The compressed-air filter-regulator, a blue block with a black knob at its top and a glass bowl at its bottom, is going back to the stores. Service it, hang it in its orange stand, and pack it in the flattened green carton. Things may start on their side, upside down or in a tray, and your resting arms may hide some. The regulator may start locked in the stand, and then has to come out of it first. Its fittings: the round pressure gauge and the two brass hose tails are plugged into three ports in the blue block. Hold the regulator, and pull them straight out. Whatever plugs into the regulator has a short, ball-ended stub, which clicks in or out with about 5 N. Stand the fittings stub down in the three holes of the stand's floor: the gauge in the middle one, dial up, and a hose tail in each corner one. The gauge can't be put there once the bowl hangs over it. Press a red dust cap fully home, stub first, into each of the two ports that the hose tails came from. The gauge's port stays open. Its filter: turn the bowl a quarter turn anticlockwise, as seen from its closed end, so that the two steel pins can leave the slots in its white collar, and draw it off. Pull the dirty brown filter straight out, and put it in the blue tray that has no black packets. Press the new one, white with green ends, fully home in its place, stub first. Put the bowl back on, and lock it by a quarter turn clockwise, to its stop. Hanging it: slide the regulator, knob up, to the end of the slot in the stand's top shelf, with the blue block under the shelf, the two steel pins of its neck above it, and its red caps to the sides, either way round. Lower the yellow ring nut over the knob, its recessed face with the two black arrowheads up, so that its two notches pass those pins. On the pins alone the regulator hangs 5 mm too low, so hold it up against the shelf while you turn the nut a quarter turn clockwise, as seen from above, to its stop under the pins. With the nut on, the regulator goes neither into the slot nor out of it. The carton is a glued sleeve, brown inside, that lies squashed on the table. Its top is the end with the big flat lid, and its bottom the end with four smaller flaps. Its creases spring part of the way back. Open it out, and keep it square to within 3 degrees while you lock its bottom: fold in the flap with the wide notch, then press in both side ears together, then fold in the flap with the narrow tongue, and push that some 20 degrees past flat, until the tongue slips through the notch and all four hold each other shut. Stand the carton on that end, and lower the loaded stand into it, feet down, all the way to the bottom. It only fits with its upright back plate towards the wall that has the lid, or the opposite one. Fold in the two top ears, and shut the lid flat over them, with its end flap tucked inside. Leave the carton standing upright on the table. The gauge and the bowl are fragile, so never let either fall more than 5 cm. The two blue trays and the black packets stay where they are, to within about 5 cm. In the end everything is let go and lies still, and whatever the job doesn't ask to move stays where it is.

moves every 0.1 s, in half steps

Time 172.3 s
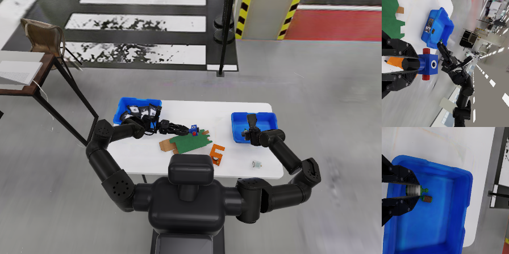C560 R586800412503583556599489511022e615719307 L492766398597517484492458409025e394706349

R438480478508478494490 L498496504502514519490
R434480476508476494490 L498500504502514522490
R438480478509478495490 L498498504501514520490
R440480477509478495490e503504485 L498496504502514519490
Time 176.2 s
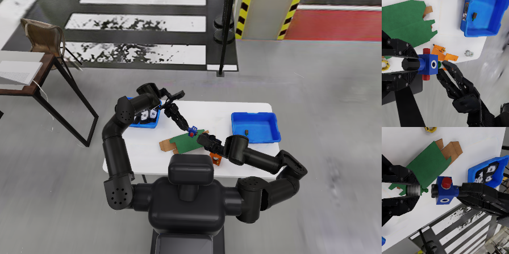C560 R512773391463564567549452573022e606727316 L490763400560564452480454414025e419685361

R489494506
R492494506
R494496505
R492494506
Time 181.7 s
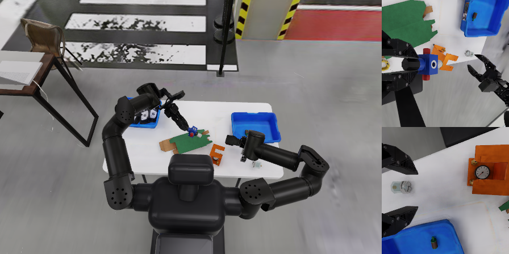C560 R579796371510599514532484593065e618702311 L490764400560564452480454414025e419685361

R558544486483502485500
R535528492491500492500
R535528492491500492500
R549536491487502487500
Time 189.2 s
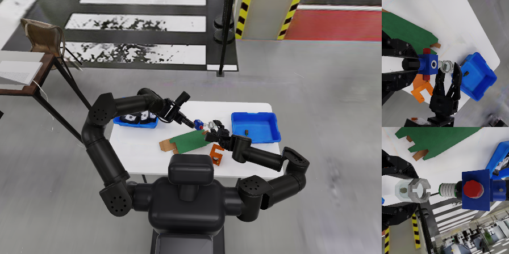C560 R530781418472549583531423556044e610719318 L499757402556582510557470423025e407664352

R483494498
R482490497503500500490
R483486501
R484488500503498503490
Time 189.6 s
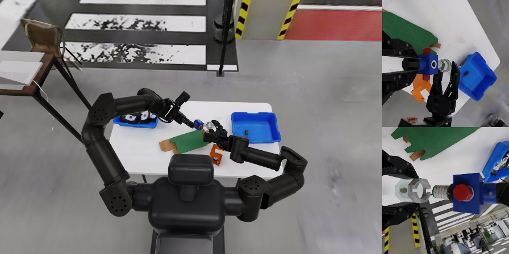C560 R527780418472548583531422555044e609720319 L499757402556582510556470423025e407664352

R484488500
R487488500
R490492500
R494492502
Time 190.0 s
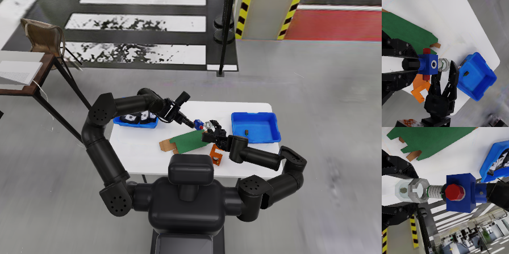C560 R526779417471547583531423555044e608720320 L499757402556582510556470423025e407664352

R497494503
R497494503
R498494501
R498494501
R500496503
hold
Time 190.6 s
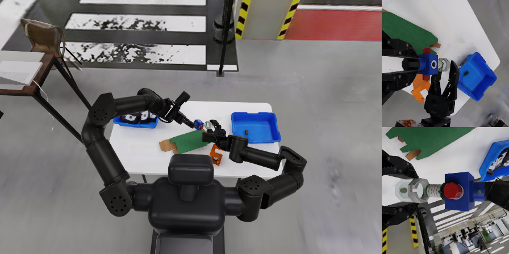C560 R525778417471547583531422555044e608720320 L499757402556582510556470423025e407664352

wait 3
R496498501502500499490
R490496500
R487494497
R488494494
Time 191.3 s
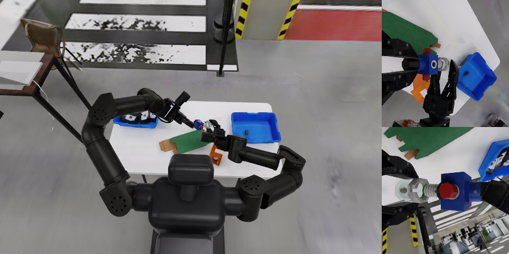C560 R524777417471547584531422554044e607721321 L499757402556582510556470423025e407664352

R488492494
R488492494
R488490494
R488490494
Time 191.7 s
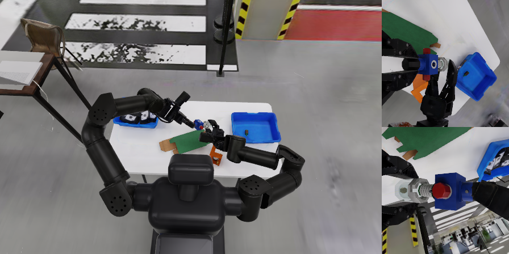C560 R522776416471547584531422554044e607721322 L499757402556582510556470423025e407664352

R489492496
R489492496
R489492496
R489492496
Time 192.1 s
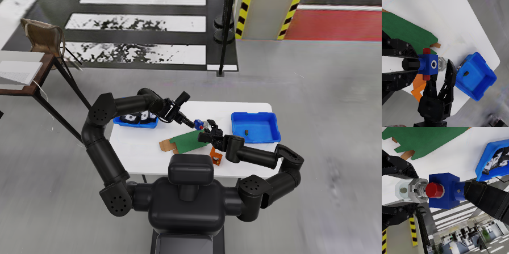C560 R520774416471547584531422554044e606721323 L499757402556582510556470423025e407664352

R491492495
R489492493
R488492494
R489492496
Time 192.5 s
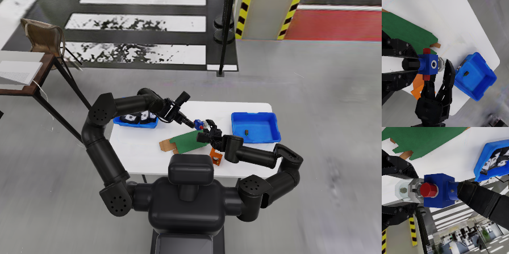C560 R518773415471547584531422554044e605721323 L499757402556582510556470423025e407664352

R488492494
R489492496
R488492494
R488492494
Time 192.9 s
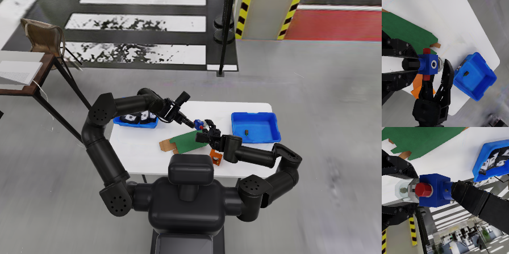C560 R517772414471547584531422554044e604722324 L499757402556582510556470423025e407664352

R488492494
R489492496
R488492494
R487492493
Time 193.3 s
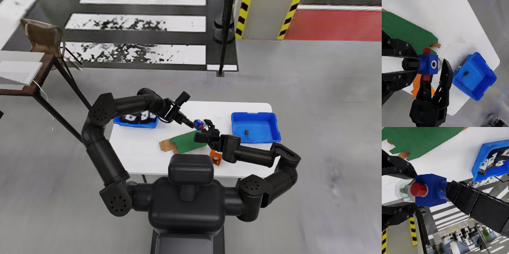C560 R515771413472547584531422554044e603722326 L499757402556582510556470423025e407664352

R484490493
R484490493
R481488492
R479490494
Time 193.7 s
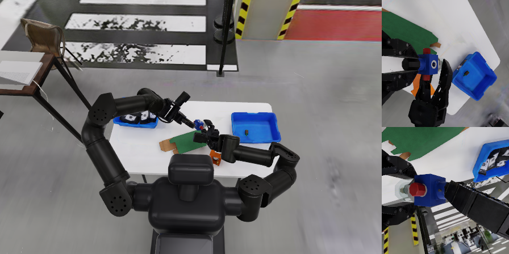C560 R515770413473548584531422554044e602723326 L499757402556582509556470423025e407664351

R481490495
R500500500500500500490
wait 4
R497500497488492494490 L500500500513508507490
R497502497476482489490 L498500501524516511490
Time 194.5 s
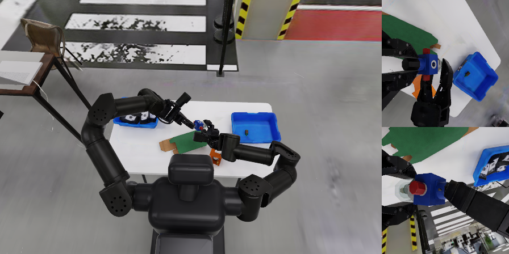C560 R515771412471554579526425561044e602720328 L499757402554583512554476419025e407664351

R498496501474480487490 L500496503529520513490
R501496502474482487490 L501498502529520513490
R501496502474480487490 L501498502530520514490
R500496503474480487490 L500498503529520513490
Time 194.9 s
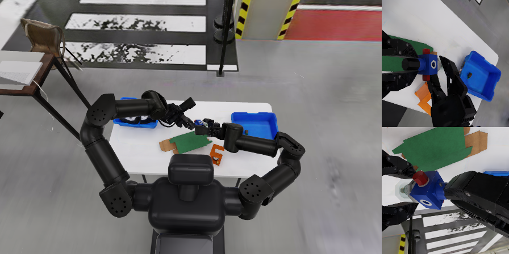C560 R515772412467572561510438578044e603709332 L499757402549584522543499410025e407661350

R498496501473480489490 L498498501529520513490
R497498500473480489490 L497500500527520514490
R499500498474480487490 L497502500527520514490
R499500498474480487490 L496504501527520514490
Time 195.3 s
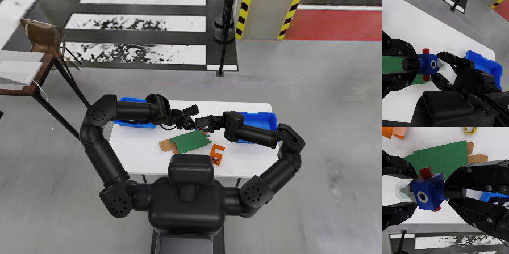C560 R515772411466585540493455589044e600700337 L500756403545583533528522406025e408658349

R499500498471480487490 L496504501527520514490
R499500498471480487490 L496502501530520514490
R497498500485488494490 L494504499518512509490
L494504499
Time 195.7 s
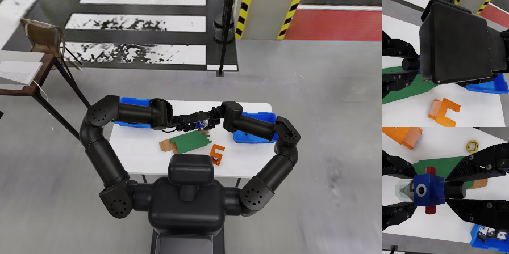C560 R515772411469592524481469593044e596695341 L500756403543580541516538409025e409656348

R497502497 L493506498
R497502497 L493506498
R497502497 L493506498
L493506498
L494506499
L494506499
L494504499
L497504500
L497504500
L497504500
R500500500503502500490 L497504500497498500490
R498498501504504502490 L497502500494496499490
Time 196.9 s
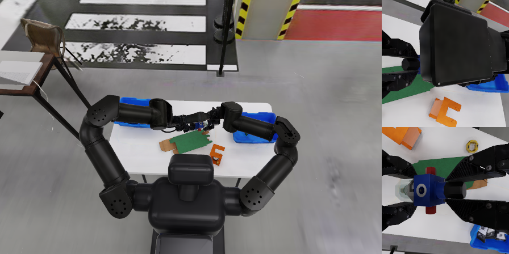C560 R515772411468592524481469593044e596696341 L499756403543581540516537408025e409656348

L498502501497498500522
R503498503 L501498502503502500522
R503498503 L490474488503502500520
R507500505 L479450471502500499508
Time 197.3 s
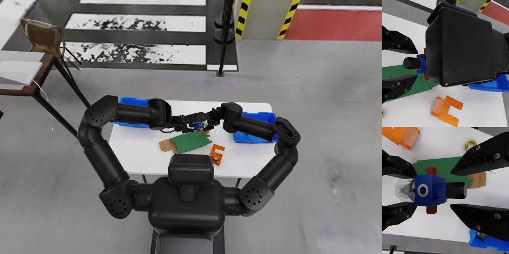C560 R514772410468591525482469593044e597696340 L497754401542581540516537408045e407656347

R504500505 L479446478
R530506496499504511490 L486484473498496491520
R558510489496508521490 L485518463496490485520
R570516487494512521490 L483536460494488487515
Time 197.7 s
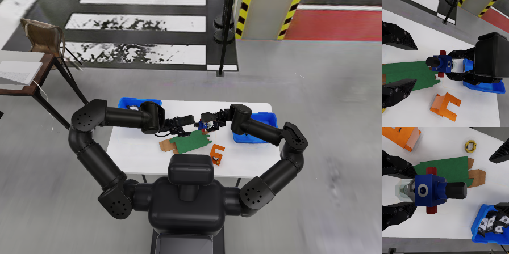C560 R522773409460588525489468594044e604698334 L492753395545579542523535409062e399657343

R560512485493510523490 L483550460491488486506
R564512484493508523490 L488556463492486484500
R567516487494510521490 L487560465491486486500
R560518482493510523490 L488558463491488486500
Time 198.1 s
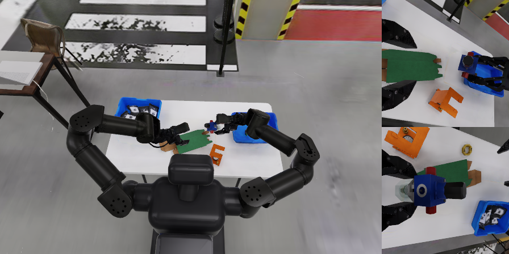C560 R534775406447581524499471596044e612701322 L489764389548576543535528411065e392666343

R559520478493510526490 L487560465492486484500
R562522478492510522490 L485560463491486486500
R555526473494510521490 L485560463491488486500
R553528467493510523490 L488560463492486484500
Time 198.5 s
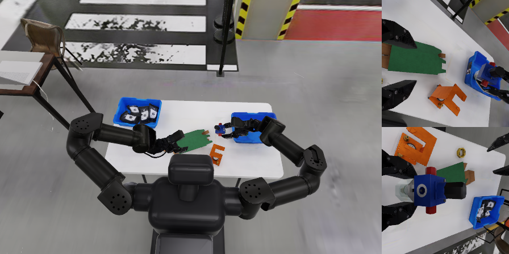C560 R544778401435572524509476597044e617703312 L487776383552573544546520413065e386678342

R552532465492510522490 L484560464491486486500
R548538461492510522490 L485560463491486486500
R543540455492510525490 L487560465490486485500
R543544452492510522490 L484560464491486486500
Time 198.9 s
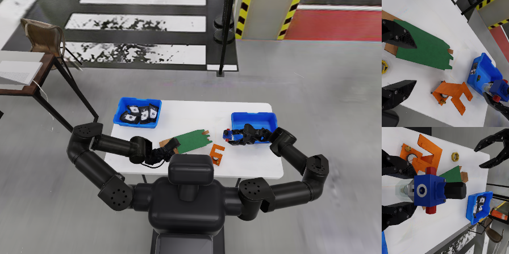C560 R553784393425560526519482597044e619706305 L484787376555570546555510417065e381690340

R542546450492510522490 L482558468493486488500
R537544447492510522490 L485560466491486486500
R540550444491510520490 L483560467491486486500
R527552444491508520490 L488538479494492492500
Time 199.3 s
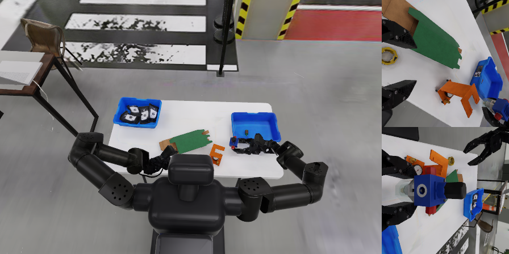C560 R560791384418548529528490595044e619710301 L481799369557567547563501422065e379700337

R516558443491508520490 L492514494
R508554447494506518490e488546492 L501496504
R497558448493504513490e487546490 L501496504
R484552459494504512490 L501496504
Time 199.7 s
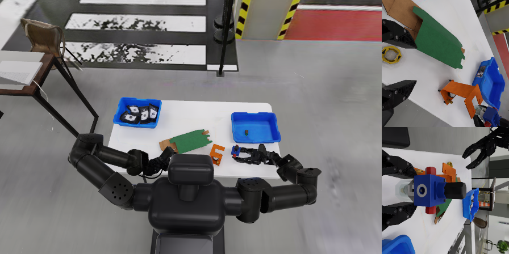C560 R561802374413539531532497595044e617719300 L480800369557567547563500423065e379701336

R478544464496504508490 L501496504
R480536475498504507490 L503496503
R478530479 L503496503
R477524485498500504490 L501498502
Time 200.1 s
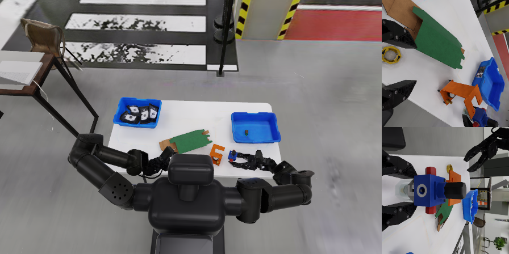C560 R556808370412536532534499594044e614724301 L480800369557567547564500423065e379701336

R481518487
R489512493
R489506499
R487502503
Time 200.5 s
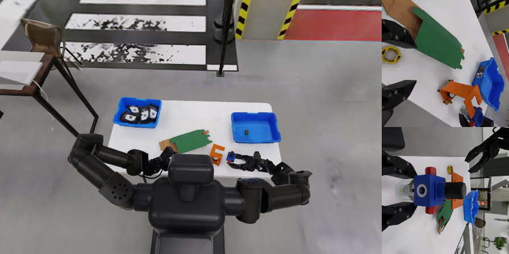C560 R554810369412536532534500594044e613726301 L480800369557567547564500423065e379701336

R484502503
R483502504
R483502504
R484500503
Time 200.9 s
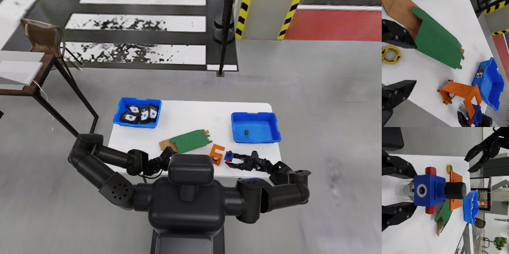C560 R551811370412536532534500594044e613727302 L480799369557567547564500423065e379701336

R492500499
R496500498
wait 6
R488500504500502503490
R479500509
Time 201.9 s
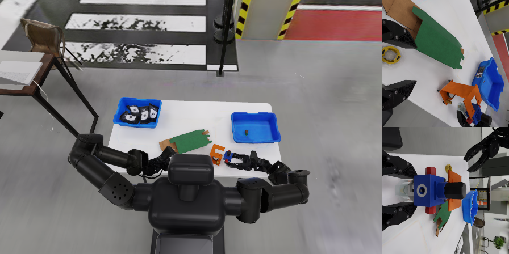C560 R549811371412535533535500594044e613727302 L480799369557567547564500423065e379701336

R477500506500502503490
R488500504
R491500502
R490502503500502500490
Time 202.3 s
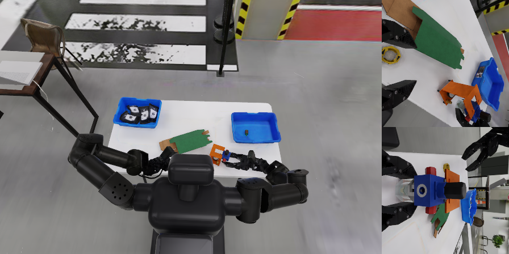C560 R546810372412534534536501593044e612728303 L480799369557567547564500423065e379701336

R487500506
R485500504
R487500506501502502490
R493500504
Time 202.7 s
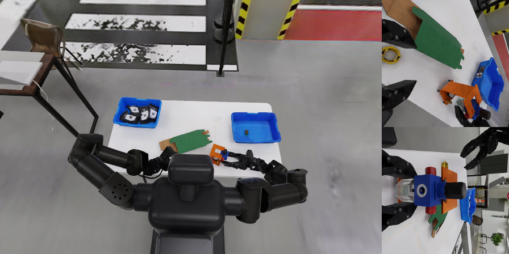C560 R543810373412533535537501593044e612728303 L480799369557567547564500423065e379701336

hold
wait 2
R498502501
R495502504
R489502506
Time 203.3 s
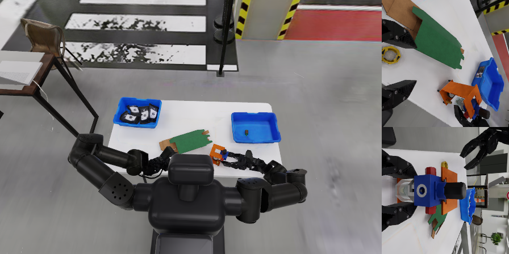C560 R543811373412533535537501593044e611728303 L480799369557567547564500423065e379701336

R487500506
R488498504
R489498506
R487498506
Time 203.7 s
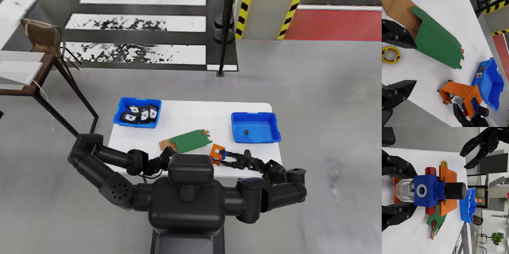C560 R541811374412533535537501593044e611729304 L480799369557567547564500423065e379701336

R488498507
R488498507
R488498507
R489498506
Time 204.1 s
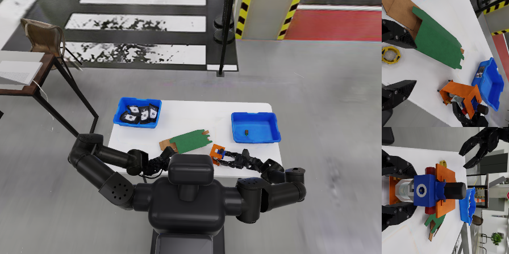C560 R538811375412533535537501593044e611729305 L480799369557567547564500423065e379701336

R487498506
R485498507
R489498506
R489498506
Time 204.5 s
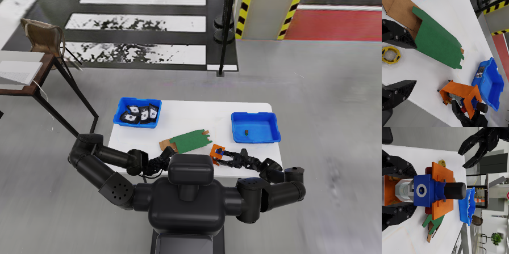C560 R536811376412533535537501593044e610729305 L480799369557567547564500423065e379701336

R488500507
R489498506
R489498506
R488498507
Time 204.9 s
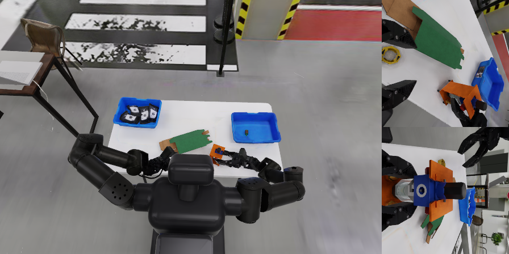C560 R534811376412533535537501593044e610729306 L480799369557567547564500423065e379701336

R487498506
R494498505
R498498504
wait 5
L487520497492488506500
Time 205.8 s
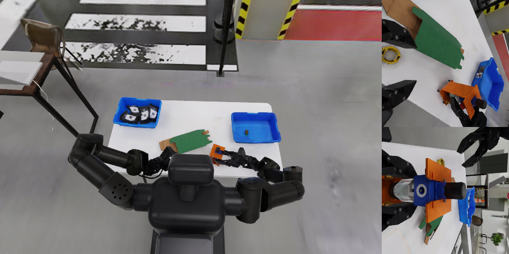C560 R533811377412533535537501593044e610730306 L479800369555568548565500424065e379701337

L475542495483476514500
L477550488480476516500
L477548491481476515500
L474550490480476516500
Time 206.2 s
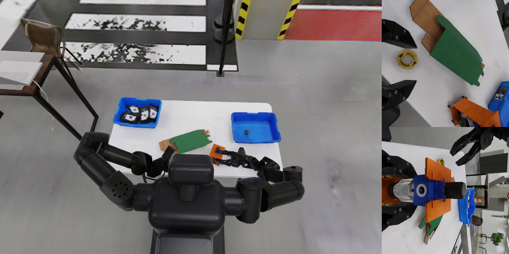C560 R533811377412533535537500593044e610730307 L473810368537580547579499439065e383705341

L474550490480476516500
L491554505486484511500
L504560515492492506500
L510550518
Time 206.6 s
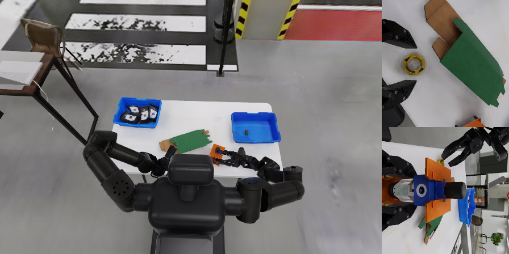C560 R533811377412533535537500593044e610730307 L471821369526586543585500447065e389709345

L511538514
L508518509500500500460
L504506502500500500460
L503500500500500500460
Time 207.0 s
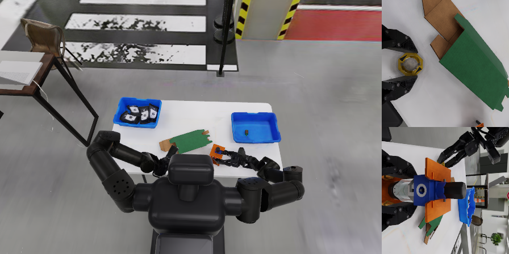C560 R533811377412533535537500593044e610730307 L472825371526586543585500448047e392712346

L503500500500500500460
L503500500500500500460
L503500500500500500460
L502480499
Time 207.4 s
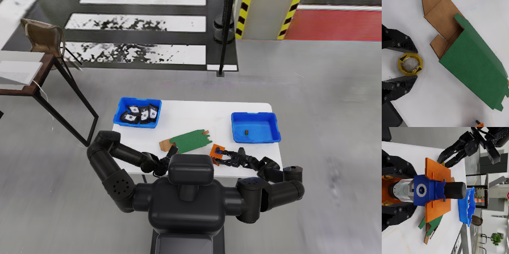C560 R533811377412533535537500593044e610730307 L472824371526587543585500448047e392711346

L502460499
L501448502
L501448504
L501468504
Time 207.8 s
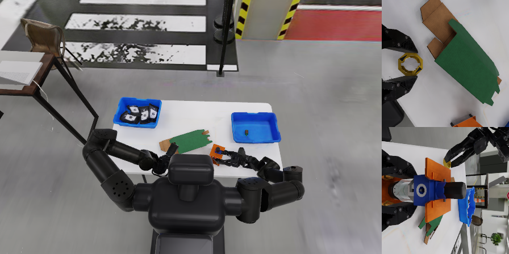C560 R533811377412533535537500593044e610730307 L472816371526587543585500448047e389706346

L500488503
hold
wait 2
L514476501
L531450503
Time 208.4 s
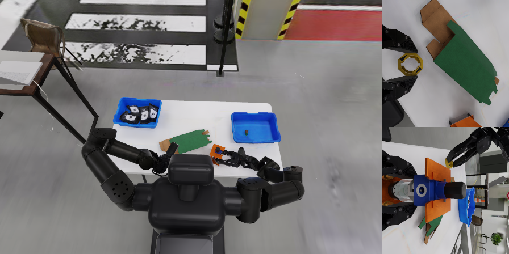C560 R533811377412533535537500593044e610730307 L473812371525587543586501448047e389705346

L545434507502498499490
L549440506
L556446506500498497490
L556448506
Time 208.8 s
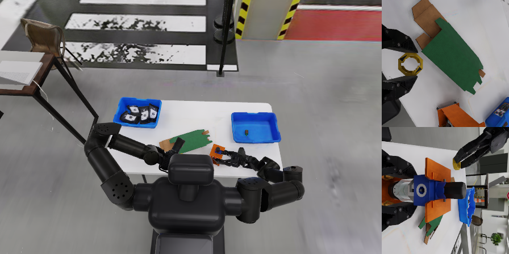C560 R533811377412533535537500593044e610730307 L483801372524587543587500450047e394701350

R500498500 L560450508502498499490
R500496500 L563452508502496499490
R502496499 L565454507
R503496500 L563456508502498499490
